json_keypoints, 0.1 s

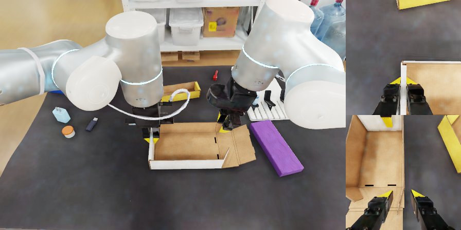R 618 -122 44, 0 21 -98, 100 -1 0, 39. L 578 102 27, 0 -3 -100, -1 -100 3, 9. Camera 173 35 595, 67 0 -75, -1 -100 -1
{"right": {"points": [617.9, -148.0, 161.2, 588.8, -122.0, 43.9, 647.9, -122.9, 43.9]}, "left": {"points": [578.5, 104.6, 146.7, 577.8, 87.2, 27.1, 578.1, 115.9, 26.4]}}

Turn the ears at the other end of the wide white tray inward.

{"right": {"points": [599.5, -146.6, 156.8, 569.5, -120.5, 39.7, 629.2, -121.3, 39.5]}, "left": {"points": [578.5, 104.6, 146.8, 577.9, 91.6, 27.1, 578.2, 111.5, 26.5]}}
